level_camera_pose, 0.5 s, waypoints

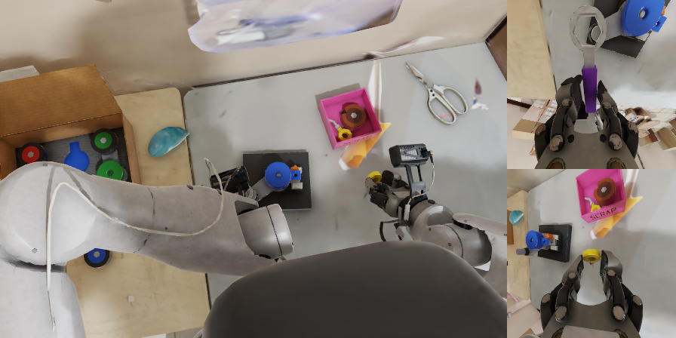R 253 997 213, -36 71 61, 93 35 15, 30. L 3 962 110, 0 99 16, 95 -5 31, 23. Camera 1088, 0 97 23, 100 0 0
R563749303464571561593535515030 L501741277500599516595495531023

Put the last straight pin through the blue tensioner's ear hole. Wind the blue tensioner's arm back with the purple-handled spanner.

R551744305458559569589515542000 L501741277501598518598496519000
